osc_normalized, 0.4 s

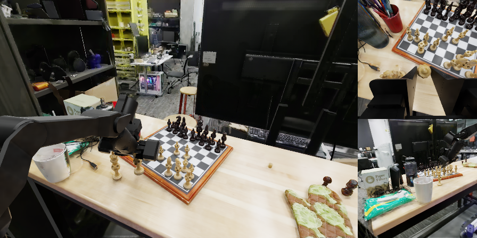R 398 82 124, 56 12 -82, 20 -98 0, 23. Camera 13 -218 524, 82 31 -48, 38 -93 4

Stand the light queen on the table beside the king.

[-0.188, 0.066, -0.168, 0.000, -0.007, 0.080, 1.00]
